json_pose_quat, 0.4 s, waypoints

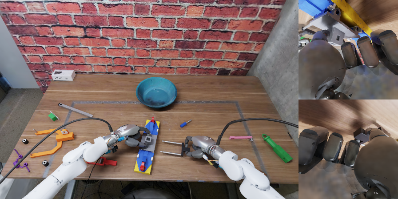R 461 -170 33, 7 50 -86, -99 12 -1, 19, tips -18 -141 245, -16 -170 246, -3 -137 150, 18 -140 143, 34 -151 127. L 494 27 61, -9 -70 -70, 99 -15 2, 28, tips -45 147 237, -45 184 237, -19 146 142, 0 150 131, 19 159 122. Camera 41 8 890, 66 1 -75, 2 -100 0
{"right": {"position": [0.461, -0.170, 0.033], "rotation": [0.198, -0.641, 0.722, 0.170], "gripper": 0.019, "thumb": [-0.018, -0.141, 0.245], "index": [-0.016, -0.170, 0.246], "middle": [-0.003, -0.137, 0.150], "ring": [0.018, -0.140, 0.143], "little": [0.034, -0.151, 0.127]}, "left": {"position": [0.494, 0.027, 0.061], "rotation": [0.257, 0.702, 0.599, -0.287], "gripper": 0.028, "thumb": [-0.045, 0.147, 0.237], "index": [-0.045, 0.184, 0.237], "middle": [-0.019, 0.146, 0.142], "ring": [0.000, 0.150, 0.131], "little": [0.019, 0.159, 0.122]}}

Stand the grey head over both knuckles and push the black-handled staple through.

{"right": {"gripper": 0.000, "thumb": [-0.017, -0.141, 0.245], "index": [-0.016, -0.169, 0.246]}, "left": {"position": [0.496, 0.027, 0.059], "rotation": [0.256, 0.701, 0.601, -0.287], "gripper": 0.000}}
